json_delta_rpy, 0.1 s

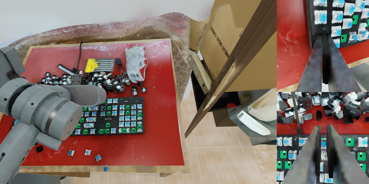R 541 173 57, 10 47 -88, 94 -34 -7, 6. L 309 259 31, -15 -40 -90, -32 -84 43, 0. Camera 640 -128 505, 11 48 -87, 93 -36 -8

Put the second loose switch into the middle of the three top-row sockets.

{"right": {"position": {"x": 0.3, "y": 0.2, "z": -1.2}, "grip": 0.03}}
